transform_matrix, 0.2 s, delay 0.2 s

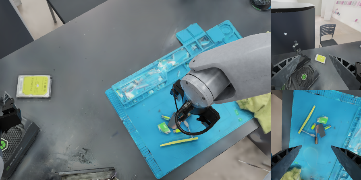R 268 -232 58, 0 0 -100, 97 26 0, 82. L 458 193 274, 80 -13 -58, -15 -99 2, 83. Camera 137 16 958, 27 -15 -95, -49 -87 0
right matrix: -0.255 0.967 0.004 0.268 0.967 0.255 0.000 -0.232 -0.001 0.004 -1.000 0.058; gripper: 0.082
left matrix: 0.575 -0.146 0.805 0.458 -0.067 -0.989 -0.132 0.193 0.815 0.022 -0.579 0.274; gripper: 0.083

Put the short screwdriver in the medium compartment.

right matrix: -0.255 0.967 -0.003 0.267 0.967 0.255 0.001 -0.231 0.001 -0.002 -1.000 0.046; gripper: 0.018
left gripper: 0.082
